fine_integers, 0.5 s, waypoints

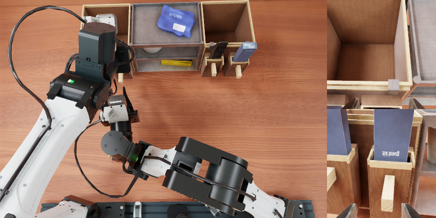R 335 165 137, 99 12 -2, 12 -99 1, 33. L 415 160 244, 79 0 -61, 1 -100 1, 34. Camera 65 27 783, 32 1 -95, -1 -100 -2
33471,16481,13672,-21901,-1359,-21420,3325,41500,16046,24352,28155,130,13882,3387

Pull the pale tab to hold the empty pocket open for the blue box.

33596,16436,17585,-21981,-1387,-21432,3386,39629,16218,37411,27912,175,14227,0
